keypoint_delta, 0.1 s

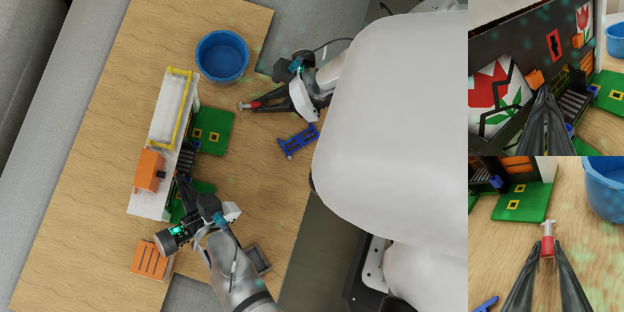R 44 916 265, -87 47 -12, 1 25 97, 12. L -89 855 127, -48 9 87, 86 26 45, 0. Camera 955, 0 98 18, 100 0 0

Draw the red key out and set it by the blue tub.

R501501500501505513501498490 L500500500500500500500500500
